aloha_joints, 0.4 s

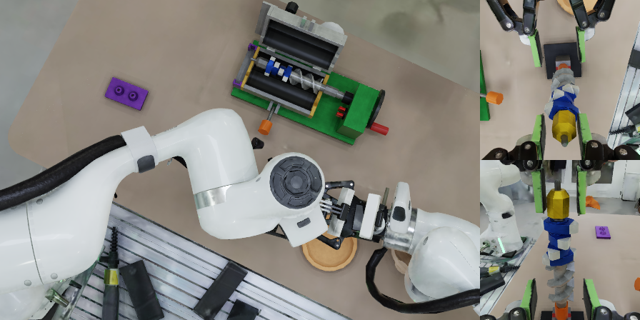R joints 101 -54 -82 -148 44 143 -118, 365 -79 176, -20 96 -17, 98 21 0, 47. L joints -23 0 -28 -104 1 103 31, 357 -24 248, 0 0 -100, -99 -13 0, 34. Camera 275 16 1325, 10 5 -99, 44 -90 0
[-0.393, -0.004, -0.488, -1.808, 0.015, 1.806, 0.548, 0.39, 1.770, -0.942, -1.428, -2.585, 0.763, 2.491, -2.055, 0.53]

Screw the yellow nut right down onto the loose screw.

[-0.392, -0.004, -0.489, -1.807, 0.007, 1.800, -0.290, 0.35, 1.770, -0.942, -1.428, -2.585, 0.763, 2.491, -2.055, 0.53]
